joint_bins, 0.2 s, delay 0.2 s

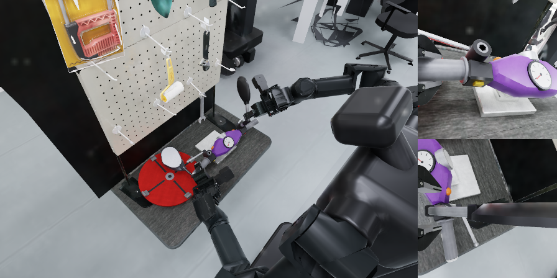R joints -51 -59 68 -112 -125 15 -67, 495 -219 223, 51 1 -86, -26 -95 -16, 44. L joints -7 23 -30 -83 -44 -4 -17, 522 84 94, 73 -53 -43, -57 -13 -81, 29. Camera 82 490 1069, 42 -45 -79, -72 -69 0

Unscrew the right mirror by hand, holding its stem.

126 134 128 143 129 132 134 67 128 128 128 128 128 128 128 0
